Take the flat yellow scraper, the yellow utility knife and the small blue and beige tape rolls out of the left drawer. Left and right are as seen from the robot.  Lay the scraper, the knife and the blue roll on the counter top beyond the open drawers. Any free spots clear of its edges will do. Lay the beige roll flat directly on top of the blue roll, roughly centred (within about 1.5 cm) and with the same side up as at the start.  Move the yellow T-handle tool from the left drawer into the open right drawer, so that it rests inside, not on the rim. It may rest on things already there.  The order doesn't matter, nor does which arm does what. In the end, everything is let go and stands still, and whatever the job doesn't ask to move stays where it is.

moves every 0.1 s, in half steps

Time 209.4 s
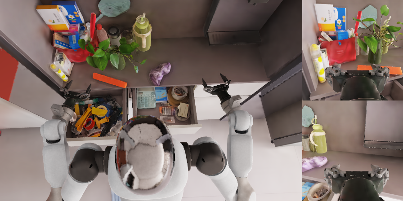C570 R580734369473526593596500528103e599744213 L407733358521526594598502478102e401742202

L504504496496508504460
L506508494490516509460
L503512490487522513460e416424499
L505514488485526513477e404404500
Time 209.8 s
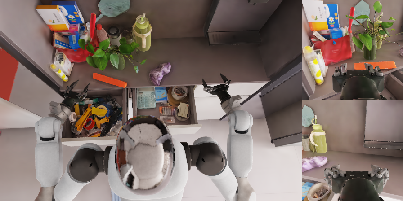C570 R580734369473526593596500528103e599744213 L410735356531534589593506465058e390733202

L505520486481528515489
L503518486483526517500
L503516486483526517500e431414526
L505516486483528515500e432406530
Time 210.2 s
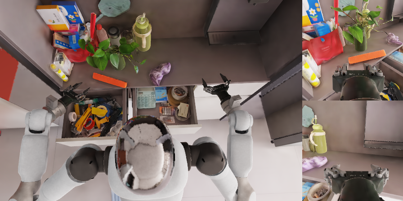C570 R580734369473526593596500528103e599744213 L412738353544549575583511445051e375717207

L505516488483528515500
L501516488483526515500
L503514488483528515500
L503514488483528515500e459434553
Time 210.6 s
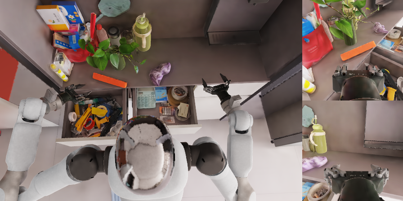C570 R580734369473526593596500528103e599744213 L415741350552563558568511427051e365704217

L501514488485526515500e463436554
L503516488485528515500
L501516488483528517500
L501512490483528517500
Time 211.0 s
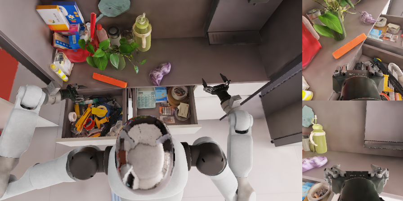C570 R580734369473526593596500528103e599744213 L416744346554575538549508413051e359694230

L501512488483528515500
L501514488485528515500
L501514490485526515500
L501512488483526515500
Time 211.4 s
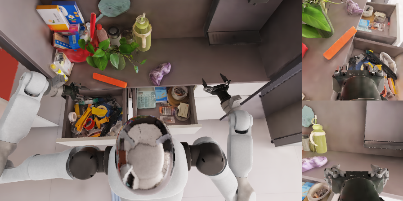C570 R580734369473526593596500528103e599744213 L417747343551585517530501405051e356687244

L501512488483528515500
L499512490485528513500
L499518486489526517500
L499522482491524521500
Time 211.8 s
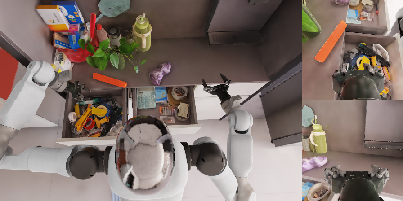C570 R580734369473526593596500528103e599744213 L417750341541591500511495401051e355683256

L502526474497526524500
L502530470504524528500
L502532464506524528500
L502530466506524526500
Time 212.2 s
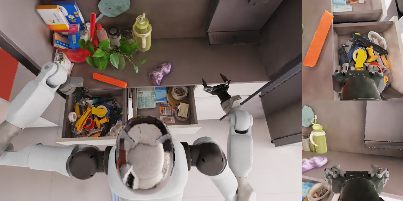C570 R580734369473526593596500528103e599744213 L416756336522598497495498400051e355681260

L503518476503514514500
L503514480503512512500
L495518482503512516500
L499518478501512514500
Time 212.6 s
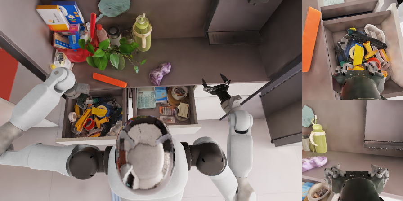C570 R580734369473526593596500528103e599744213 L415760332511599498486500401051e356681260

L499514482501510512500
L501508488500506506500
L501508488500506504500
L495510488500508508500
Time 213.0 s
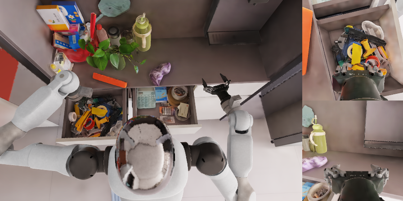C570 R580734369473526593596500528103e599744213 L414761330505600499481500402051e356681261

L497512486501508510500e500488504
L499512486500508508500
L500506492502506506500
hold
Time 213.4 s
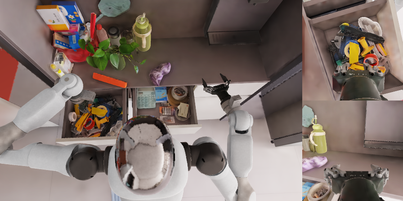C570 R580734369473526593596500528103e599744213 L414763328500600499477499403051e356680261

hold
hold
hold
L496524504
L494546508500502500500
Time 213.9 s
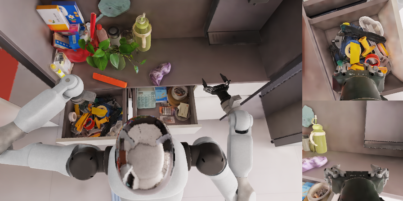C570 R580734369473526593596500528103e599744213 L414766329500600500477500403051e356680262

L492558504
L492560508498502500500
L494552504
L496544500
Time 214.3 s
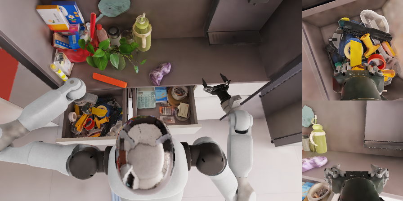C570 R580734369473526593596500528103e599744213 L413777330500600500476500403051e356680264

L498530498
L498522498
L500510500500502500460
L500504500500502500460e502490506
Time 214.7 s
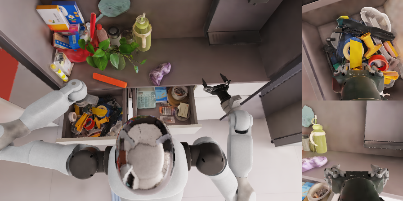C570 R580734369473526593596500528103e599744213 L413781330500600500475500403041e356680266

L500502500500500500460e502490504
L500502500500500500460
L500500500500500500460
L498476500
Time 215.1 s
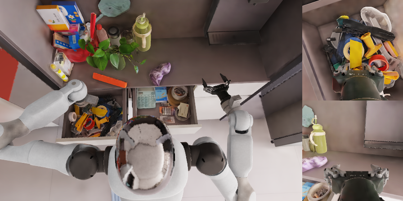C570 R580734369473526593596500528103e599744213 L413780330500600499475499403041e356679265

L498452500
L489428519502492500490
L480418529500486500490
L469418544502478500490
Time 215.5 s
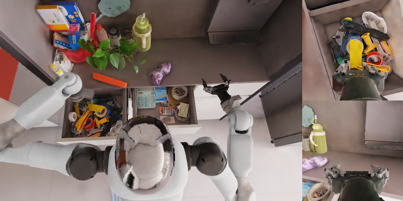C570 R580734369473526593596500528103e599744213 L410766333500600499482499402041e356678264

L463422550502476500490
L467434544502480500490
L470444538502482500490e506456508
L483472517500490500490
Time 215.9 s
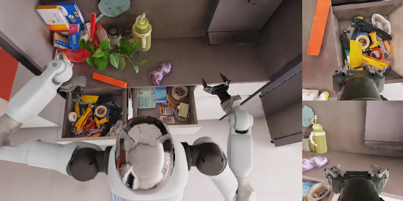C570 R580734369473526593596500528103e599744213 L404754340500600499495499400041e357673265

L490490509
hold
hold
hold
L485498521500498500490
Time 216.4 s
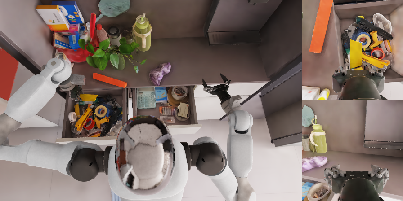C570 R580734369473526593596500528103e599744213 L403753341500600499495499400041e357671266

L472498542500496500490
L463496554500492502490
L461496554500492500490e516456533
L461494556500494500490e518450533
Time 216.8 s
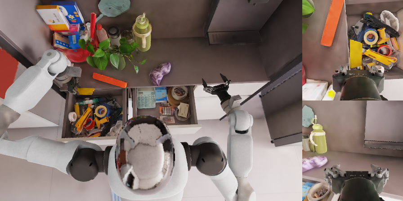C570 R580734369473526593596500528103e599744213 L397753351501600499499499400041e359665272

L453494557500492502490
L459496557502492502490
L465500550500492500490
L476498537e520464527
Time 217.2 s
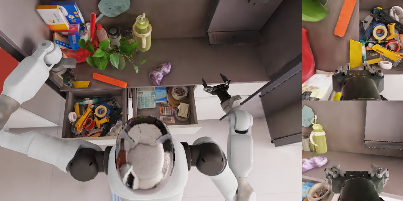C570 R580734369473526593596500528103e599744213 L391752361501600499503499400041e363660278

L482508529e519464523
L483516523
L487518517
L491514515500498502490
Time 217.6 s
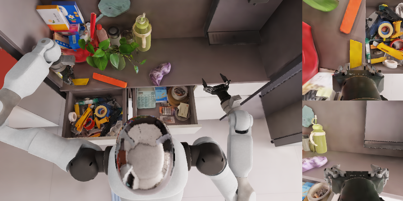C570 R580734369473526593596500528103e599744213 L388755366500600499504499400041e366656283

L495510512e513482513
L498512508e513478511
L494512504
L496514502
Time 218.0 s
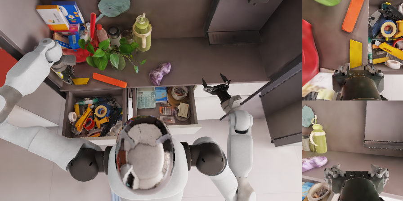C570 R580734369473526593596500528103e599744213 L388758367500600499505499400041e367654285

L500514502
L500508500500500500514
L500502500500500500512e504490502
L500502502500500500511e504490502
